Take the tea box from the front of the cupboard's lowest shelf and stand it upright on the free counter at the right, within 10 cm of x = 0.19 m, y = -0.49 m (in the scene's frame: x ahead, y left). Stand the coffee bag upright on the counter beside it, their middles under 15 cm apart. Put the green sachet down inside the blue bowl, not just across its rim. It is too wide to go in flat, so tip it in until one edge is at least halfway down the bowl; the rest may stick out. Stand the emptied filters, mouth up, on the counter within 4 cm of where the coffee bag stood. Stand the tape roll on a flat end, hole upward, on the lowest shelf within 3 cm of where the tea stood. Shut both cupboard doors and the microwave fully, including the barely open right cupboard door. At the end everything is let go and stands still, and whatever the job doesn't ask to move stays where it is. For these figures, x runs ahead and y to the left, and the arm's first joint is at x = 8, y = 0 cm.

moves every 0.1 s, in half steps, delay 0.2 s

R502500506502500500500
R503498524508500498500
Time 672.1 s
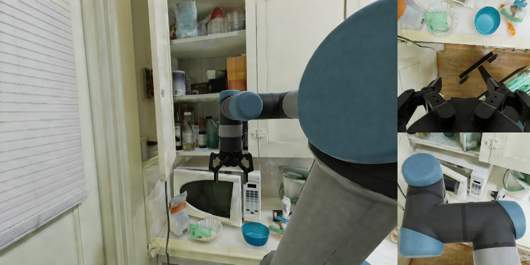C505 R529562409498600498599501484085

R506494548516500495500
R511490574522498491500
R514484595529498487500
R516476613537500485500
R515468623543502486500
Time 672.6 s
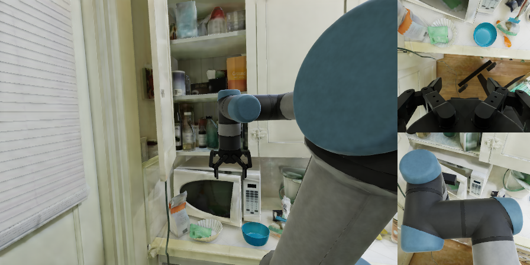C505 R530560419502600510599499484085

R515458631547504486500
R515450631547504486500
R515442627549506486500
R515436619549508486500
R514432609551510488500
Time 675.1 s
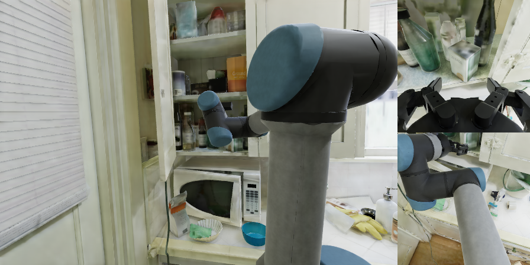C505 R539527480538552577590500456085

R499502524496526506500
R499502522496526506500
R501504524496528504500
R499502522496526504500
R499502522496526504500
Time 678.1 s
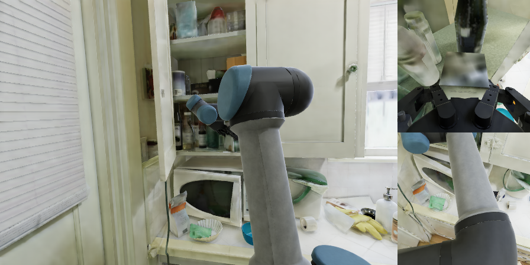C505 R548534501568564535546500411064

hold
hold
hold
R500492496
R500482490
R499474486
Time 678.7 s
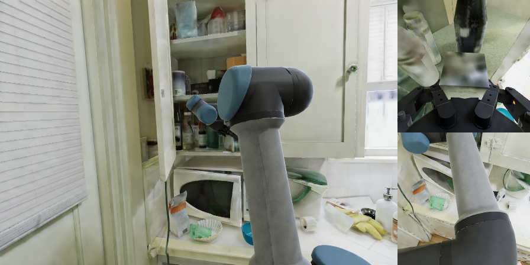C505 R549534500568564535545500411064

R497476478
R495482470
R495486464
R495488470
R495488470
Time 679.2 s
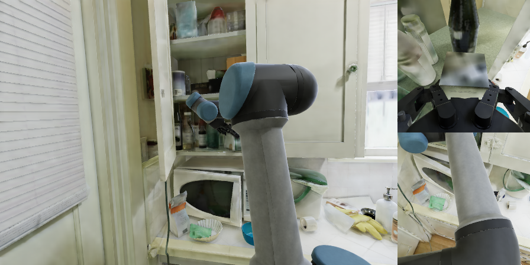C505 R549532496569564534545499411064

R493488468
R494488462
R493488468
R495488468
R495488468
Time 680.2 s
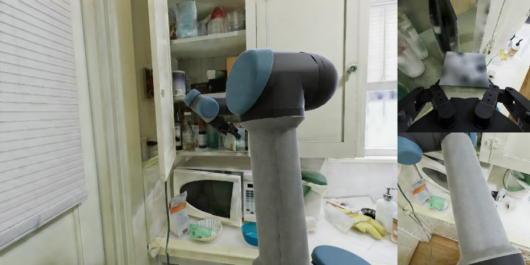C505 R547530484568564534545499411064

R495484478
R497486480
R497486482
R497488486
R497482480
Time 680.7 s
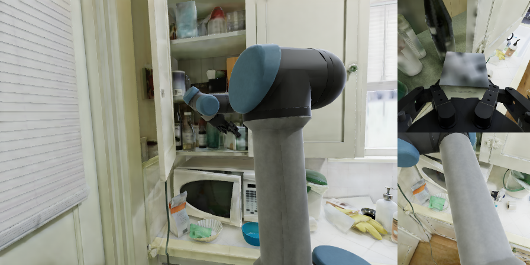C505 R547528479568564534545499411064

R497478476
R495472470
R495476476
R497482484
R498488494
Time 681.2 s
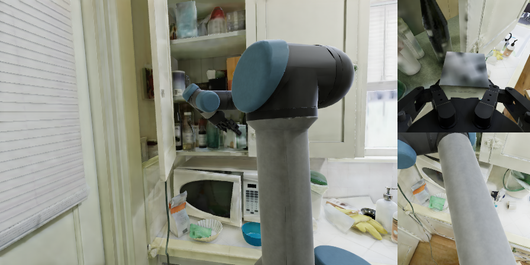C505 R546525475569564534545499411064

R498490496
R498490496
R498492498
R498496500
hold
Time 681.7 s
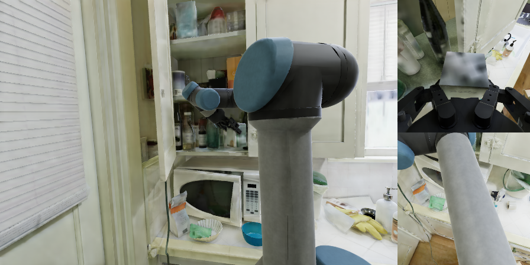C505 R546524474569564534545499411064

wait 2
R506506496
R523522485502498504490
R545548470504498508490
R564570452506496512490
R572588439508496510490
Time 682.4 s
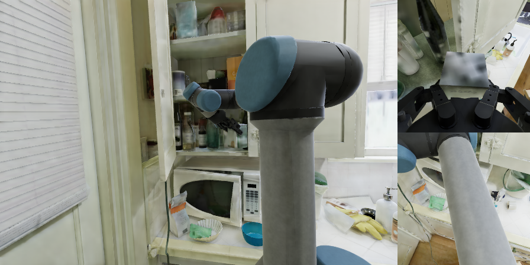C505 R548526472567565536546501411064

R575596427510494510490
R571596421510494508490
R563588422510494508490
R547572436508496504490
R530548457506498502490
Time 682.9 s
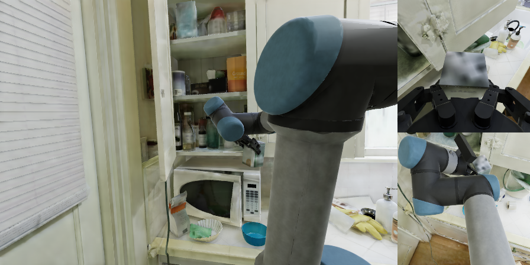C505 R564545457560567543549511414064

R513524480
R506508494
R502504500
R502504500
R502506500
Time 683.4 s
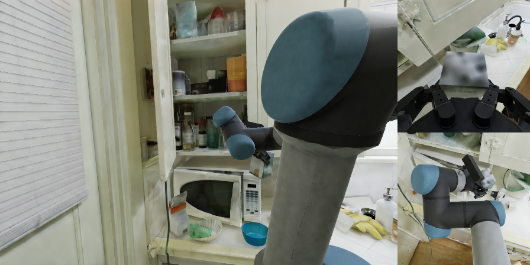C505 R568552450559566546550515415064

R502506500
R500504500
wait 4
R512510504500502500490
R547532518498510498490
R599566530496522498490
R653600534494534496490
R695626520494544494490
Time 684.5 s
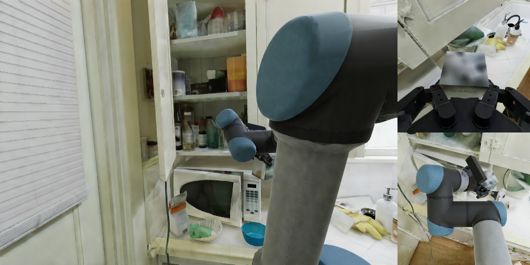C505 R574556452561566544547514413064

R727644491492550494490
R740654453490554496490
R737654417488554496490
R717648388488552496490
R683630369490548498490
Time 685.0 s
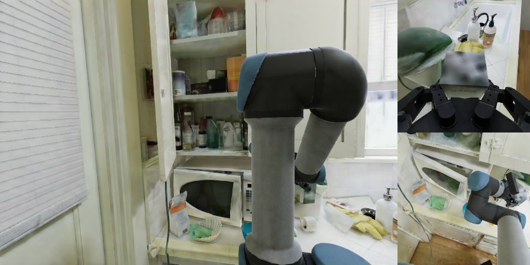C505 R620587451574566515513507401064

R645610368492542500490
R601582388494532500490
R559552426494520500490
R525522465496510500490
R506504490
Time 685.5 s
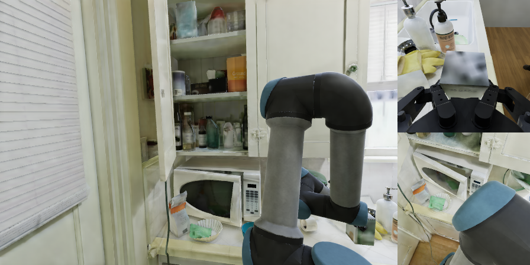C505 R655611426575565487482501402064

hold
hold
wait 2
R502510500
R502522500
R500530500
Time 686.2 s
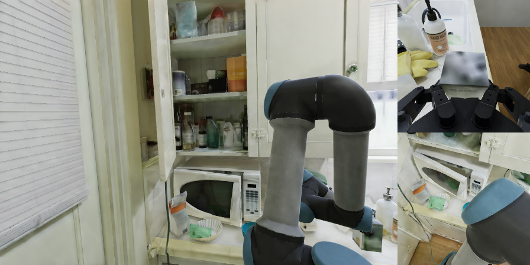C505 R657614422574565482477499403064

R500530500
R500532498
R500528498
R500524498
R500512500
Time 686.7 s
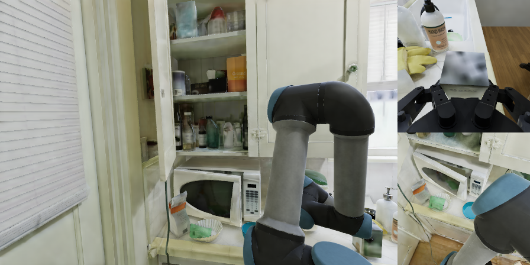C505 R658620422574564483477500403064

R500506500
R500502500500500500519
R500500500500500500519
R500500500500500500519
R500500500500500500512
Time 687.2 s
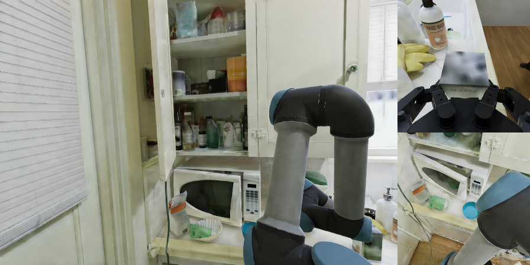C505 R658623422574564482477500403067

hold
hold
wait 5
R492490502
R486480501
R482472503
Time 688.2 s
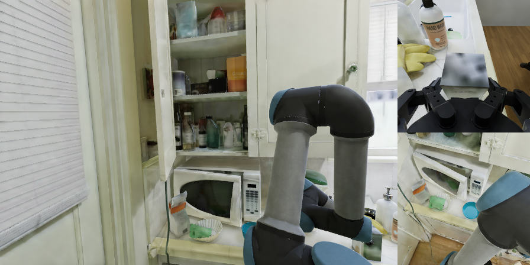C505 R658623422574564482477500403082

R488482502
R486480503
R484478503
R480470505
R484478503
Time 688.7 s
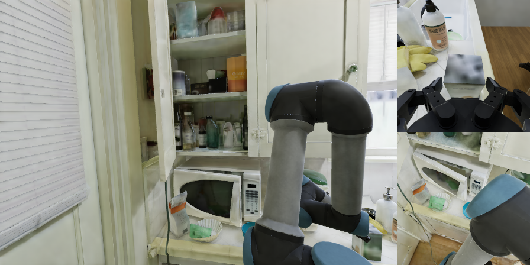C505 R655618422574564482477499403082

R484476501
R484474501
R480470503
R484476503
R484476503
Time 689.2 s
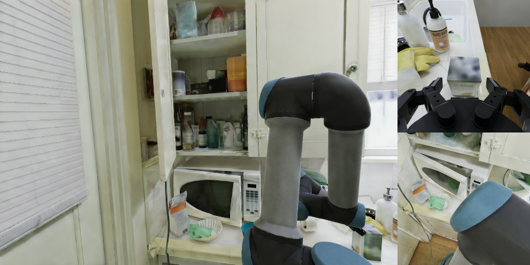C505 R651613423574564482477499403082

R484474505
R482470507
R486474505
R486474505
R484472505
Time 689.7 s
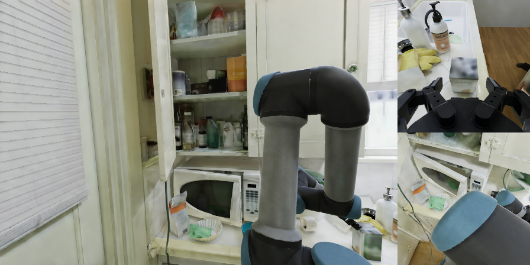C505 R647608424574565482477499403082

R482468507
R486474505
R494484504
R498492502
R500494502
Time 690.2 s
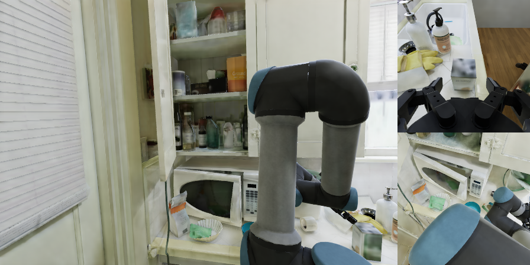C505 R644603424574565482477499403082

R500496502
R500496502
R500496502
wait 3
R500502502500498502500
R500514504500496508500
R500530508499494516500
R500546510499492526500
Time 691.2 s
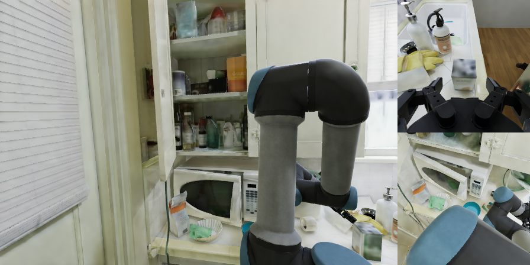C505 R644602425574565483478499402082

R495558514499488536500
R491566516500484542500
R485568519502482548500
R481568523506480550500
R475564527510480554500
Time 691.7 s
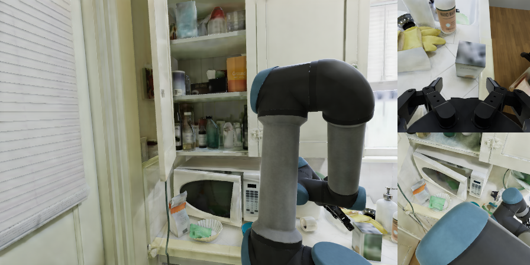C505 R642614428557581489488495401082

R471556531514478555500
R469544535520480555500
R466532539524480551500
R468518541528482549500
R472504541532482545500
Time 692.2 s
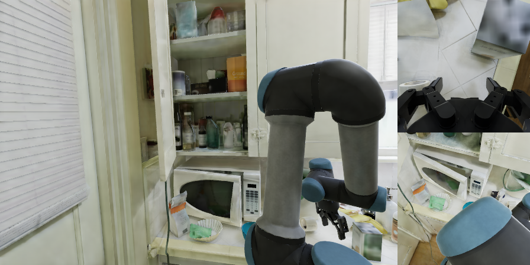C505 R636626435519598506506505400082

R478492541534486541500
R484484539535488537500
R491476538533492531500
R497474532531494525500
R499474526527496519500
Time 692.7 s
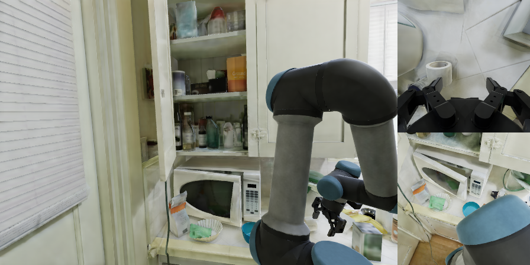C505 R630625445485594531512533406082

R503480518522498513500
R504488510512498508500
R502496504504500504500
hold
hold
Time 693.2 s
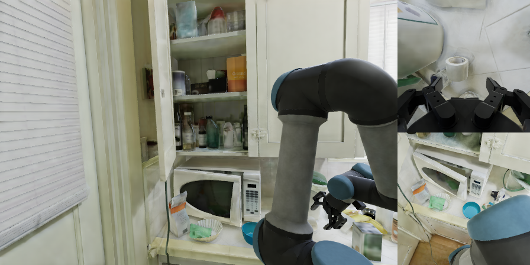C505 R630619450473585546510550414082

R500504498
R500504498
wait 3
R500506510500502500493
R499510522500502500493
R499512530500504500493
R499508522
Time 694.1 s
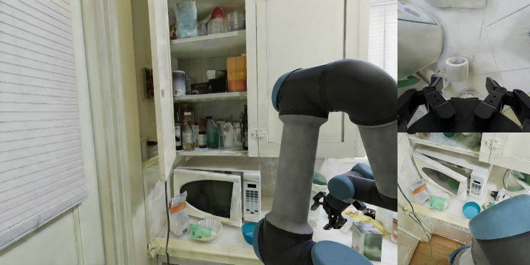C505 R630620451473585546509550414078

R497510522502502500494
R497512524502502500495
R497516530
R497512526
R495516522
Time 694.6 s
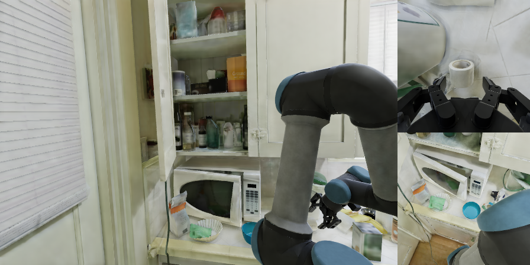C505 R630623456473584547506550414069

R493522518
R493526518
R493522516
R493522516
R493524516
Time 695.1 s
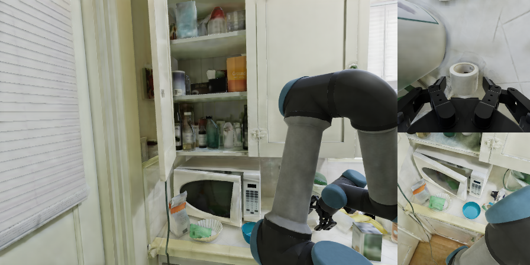C505 R628628460473584547506550414069

R495520514
R496516512
R496512512
R498510510500500498460
R500502506500500498460
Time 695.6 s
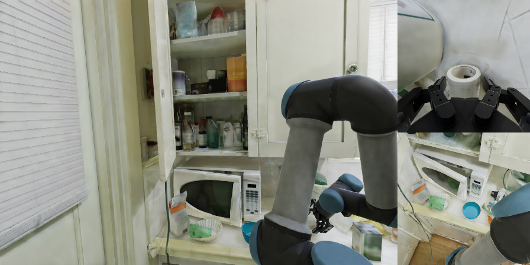C505 R627633463473584547506550414069

R502500502500500500460
R498494500498500500460
R500498500498500500460
R500500500500500500460
R500500500
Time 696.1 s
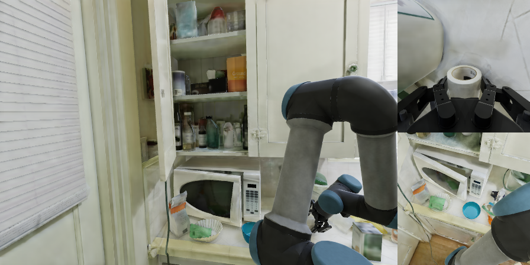C505 R627633463473584547506551414058

hold
hold
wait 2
R498488494
R498478490
R497470486
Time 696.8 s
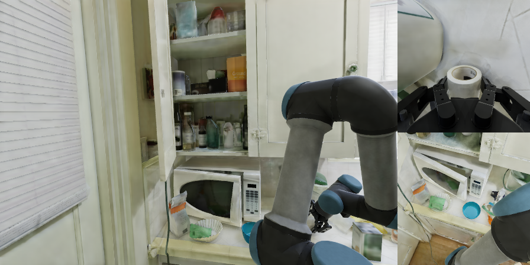C505 R626633463473584548506551414057

R498478490
R497480486
R497480482
R497476476
R497478478
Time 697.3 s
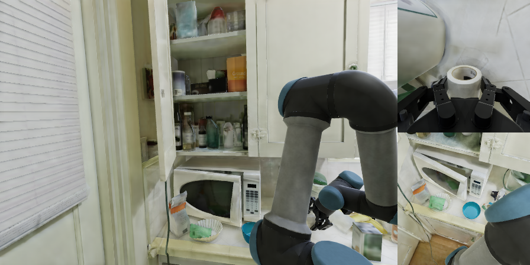C505 R626629461473584547506550414057

R497478478
R495476478
R495476476
R495478478
R495478480
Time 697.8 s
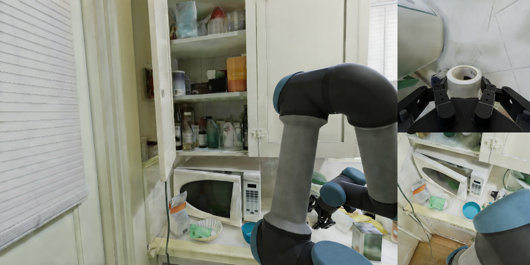C505 R624624455473584547506550414057

R495476480
R495476478
R497478478
R497478478
R495478478
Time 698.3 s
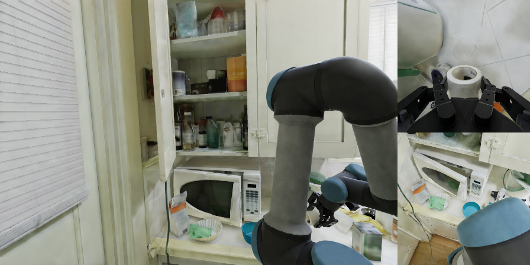C505 R623619450473584547506550414057

R495476478
R495478480
R497478480
R495478478
R495476476
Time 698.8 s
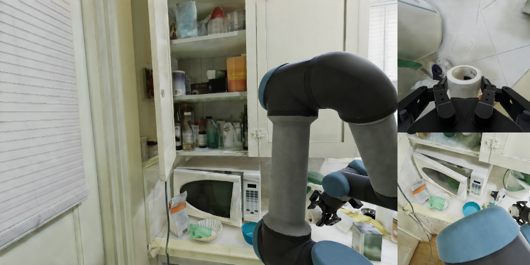C505 R622614445473584547506550414057

R495480480
R496488488
R498494496
hold
hold
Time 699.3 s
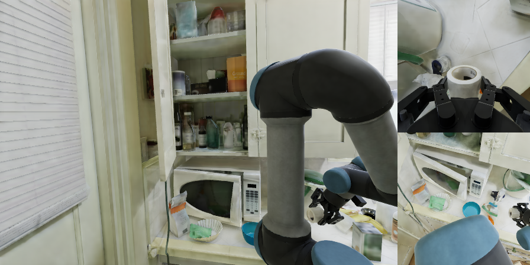C505 R621610441473584547506550414057

hold
R498500502498498496490
R488500506494492490490
R475502513491484480490
R463498521487474467490
R455490528486468455490
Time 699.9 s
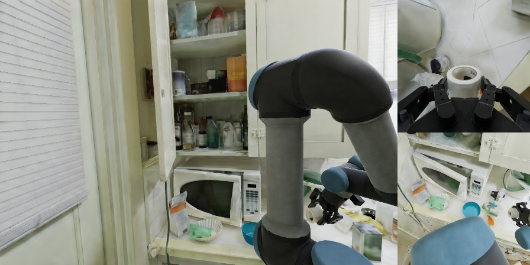C505 R620611441475586545510548413057

R447478534486464445490
R440464542490462440490
R434446549497462434490
R426426555503462432490
R416404557511466430490
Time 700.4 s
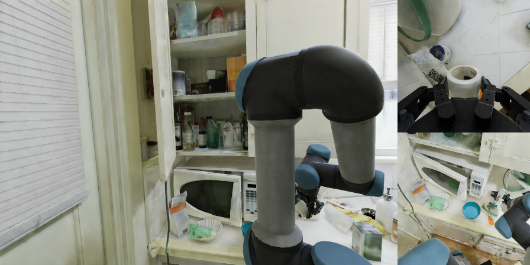C505 R608607448501595532548528417057

R406388552519470433490
R396374544527474437490
R389366532532478445490
R387364516534482453490
R392370502536486461490
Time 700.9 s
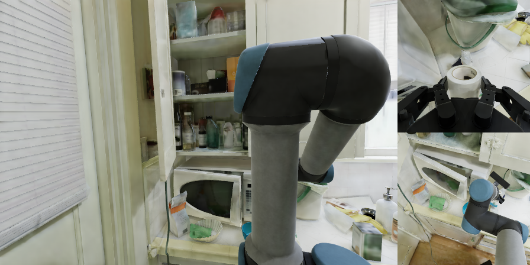C505 R587585458539580547575503434057

R404382490533488469490
R419402485529490479490
R439424484523494487490
R460452488516496493490
R482474495508498496490
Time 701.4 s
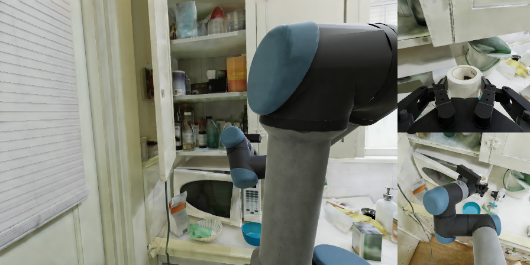C505 R567561458551555566581497441057

R494490500
R498494502
R498494502
R498496502
hold
